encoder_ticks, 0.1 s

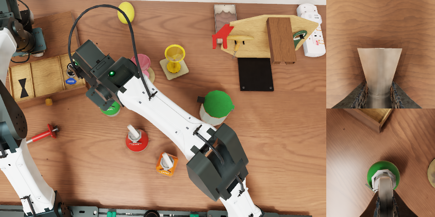R joints 49 124 114 -56 -2 -5, 337 143 148, 24 33 -91, 81 -59 0, 11. L joints 14 128 105 -44 0 -2, 513 391 81, 39 11 -91, 28 -96 0, 26. Camera 47 -26 869, 32 1 -95, 3 -100 0
2608,3453,3340,1409,2020,1994,11,2208,3504,3246,1552,2053,2030,26

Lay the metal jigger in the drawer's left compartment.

2607,3453,3329,1419,2018,1993,0,2208,3505,3246,1552,2053,2030,0
